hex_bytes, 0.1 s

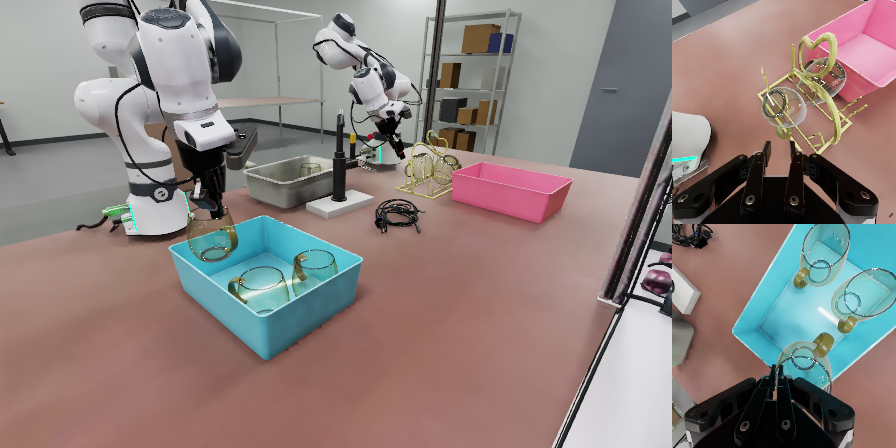R -243 267 660, 0 97 24, -5 24 -97, 7. L 261 303 1373, 49 86 15, 17 7 -98, 30. Camera 429, 0 40 91, 100 -1 0

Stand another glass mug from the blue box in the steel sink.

800800800800800800FFF800800800800800800A73
